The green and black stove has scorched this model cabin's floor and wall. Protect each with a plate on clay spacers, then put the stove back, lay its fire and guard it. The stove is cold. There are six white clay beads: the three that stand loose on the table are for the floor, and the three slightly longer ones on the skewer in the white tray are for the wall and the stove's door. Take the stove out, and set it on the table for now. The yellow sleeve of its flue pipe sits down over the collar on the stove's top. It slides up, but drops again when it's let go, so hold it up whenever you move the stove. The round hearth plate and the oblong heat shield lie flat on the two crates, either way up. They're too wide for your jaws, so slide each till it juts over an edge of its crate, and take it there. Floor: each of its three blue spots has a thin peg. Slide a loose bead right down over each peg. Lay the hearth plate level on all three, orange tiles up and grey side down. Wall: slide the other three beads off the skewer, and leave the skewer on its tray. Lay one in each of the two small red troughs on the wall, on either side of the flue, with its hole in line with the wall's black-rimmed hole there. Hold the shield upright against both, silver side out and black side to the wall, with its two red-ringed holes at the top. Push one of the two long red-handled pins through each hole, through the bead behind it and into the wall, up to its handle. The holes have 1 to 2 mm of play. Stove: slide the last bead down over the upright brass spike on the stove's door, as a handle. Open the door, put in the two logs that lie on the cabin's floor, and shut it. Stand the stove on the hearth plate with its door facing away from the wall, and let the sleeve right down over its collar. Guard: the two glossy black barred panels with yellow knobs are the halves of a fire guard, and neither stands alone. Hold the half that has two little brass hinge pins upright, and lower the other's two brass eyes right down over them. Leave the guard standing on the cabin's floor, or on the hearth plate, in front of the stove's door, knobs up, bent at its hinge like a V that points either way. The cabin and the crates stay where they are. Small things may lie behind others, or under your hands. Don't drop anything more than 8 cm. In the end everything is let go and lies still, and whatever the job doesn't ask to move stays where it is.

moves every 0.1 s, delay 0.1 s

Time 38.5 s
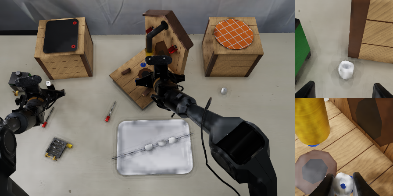C563 R509693373491567574599501511016 L404703363482562577597500523050

R502500505
R502499502
R501499502
R501499502
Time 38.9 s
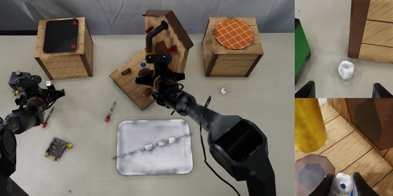C563 R509693373491567574599501511016 L404703363482562577597500523050

R501498502
R502498501
R502498501
R502499501
R502498501
R502498501
R502498501
R502498501
R502498501
R502498501
R501498501
R501498501
hold
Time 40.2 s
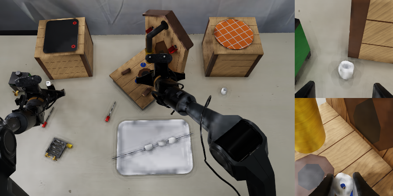C563 R509693374491567574599501511016 L404703363482562577597500523050

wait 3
R500502500
R500504501
R500507500
R500509500
R500511500
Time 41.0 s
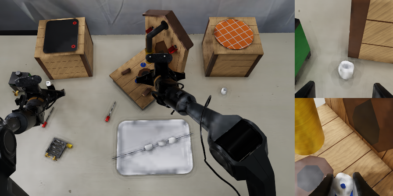C563 R510693374492566574599501510016 L404703363482562577597500523050

R500513499
R500515498
R500517498
R499519497
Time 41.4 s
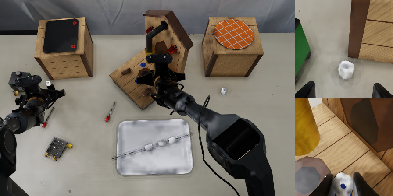C563 R510695375493566575600500509016 L404703363482562577597500523050

R498520497
R498517496
R498517495
R499517494497499499500
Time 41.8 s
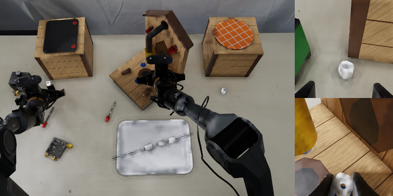C563 R510696376493565576600501509016 L404703363482562577597500523050

R499516494497499499500
R499516494497499499500
R499517494497499499500
R499517494497499499500
R499516494497499499500
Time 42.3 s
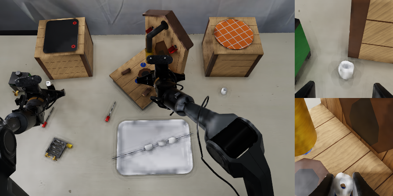C563 R510696376493565576600501508016 L404703363482562577597500523050

R499516494497499498500
R499516494497499498500
R498516494497498498500
R497516493497498499500
R498516494497498499500
R498511495497499499500
R499506496
R500501497498499499500
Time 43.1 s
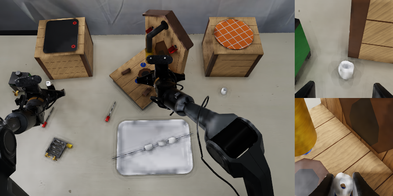C563 R510696376493565576600501509016 L404703363482562577597500523050

R499495498499500500500
R499491499
R500488500501500500500
R499489500
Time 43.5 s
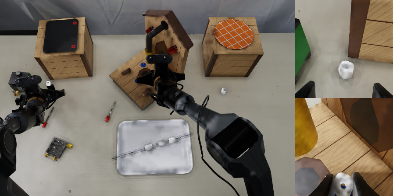C563 R510695375493566575600501509016 L404703363482562577597500523050

R499491500
R499494500
R499496500
R499496500
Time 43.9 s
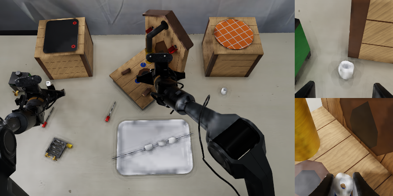C563 R510694376493566575600500509016 L404703363482562577597500523050

R499496500
R499496500
R499496500
R499496500
R499497500
R500497500
R500497500
R500497500
R498498496499499500500
R497499492497499500500
R498500493497499500500
R498500495
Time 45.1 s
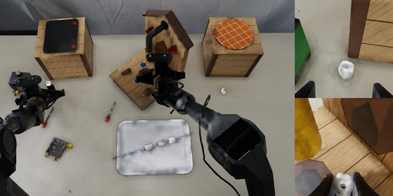C563 R510693375493567574600501509016 L404703363482562577597500523050

R498500497
R498499498
R498499498
R498499498
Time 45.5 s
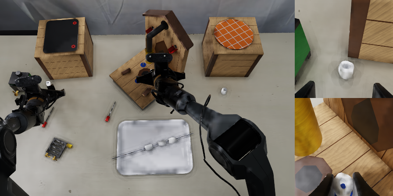C563 R510694374493568573600501509016 L404703363482562577597500523050

R498499498
R498499498
R498499498
R498499498
R498499498
R498500498
hold
